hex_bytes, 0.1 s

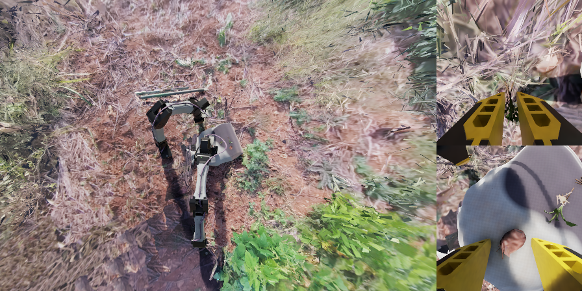R -63 1122 233, 12 88 46, 98 -4 -18, 61. L -142 1195 462, 8 100 1, 25 -1 -97, 17. Camera 1229, 0 98 21, 100 0 0

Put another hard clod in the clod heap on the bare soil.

7FE80080380080080059D7EA8048007EA7EA7FEFFF
